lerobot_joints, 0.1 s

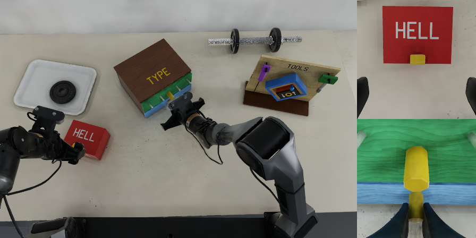R joints 40 124 -53 6 -35 -1, 399 -1 26, 69 47 -55, 56 -83 0, 14. L joints 8 66 -40 -9 55 30, 219 303 156, 25 -8 -97, -30 -95 0, 104. Camera -1 -4 865, 38 -2 -92, -3 -100 1
{"right_j1.pos": 39.5, "right_j2.pos": 123.8, "right_j3.pos": -52.8, "right_j4.pos": 5.7, "right_j5.pos": -34.9, "right_j6.pos": -1.1, "right_grip.pos": 13, "left_j1.pos": 8.2, "left_j2.pos": 65.6, "left_j3.pos": -40.5, "left_j4.pos": -9.3, "left_j5.pos": 55.2, "left_j6.pos": 30.1, "left_grip.pos": 99}

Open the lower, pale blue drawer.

{"right_j1.pos": 40.4, "right_j2.pos": 120.6, "right_j3.pos": -43.8, "right_j4.pos": 6.0, "right_j5.pos": -40.7, "right_j6.pos": -0.6, "right_grip.pos": 0, "left_j1.pos": 8.2, "left_j2.pos": 65.6, "left_j3.pos": -40.5, "left_j4.pos": -9.3, "left_j5.pos": 55.2, "left_j6.pos": 30.1, "left_grip.pos": 100}
